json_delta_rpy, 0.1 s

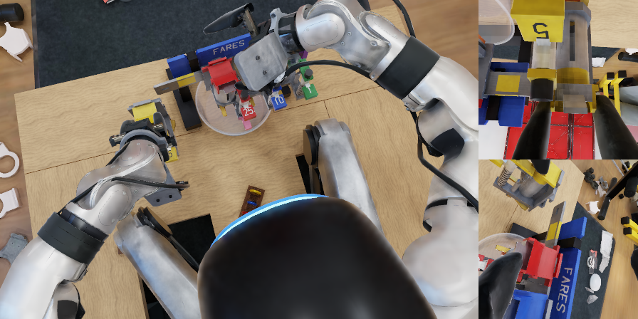R 377 -56 442, 35 69 -63, 77 16 61, 85. L 359 102 365, 68 -9 -73, 11 99 -2, 34. Camera 118 34 942, 21 -9 -97, -38 -92 0

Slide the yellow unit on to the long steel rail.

{"left": {"position": {"x": 0.7, "y": -0.1, "z": 0.3}, "grip": 0.00}}
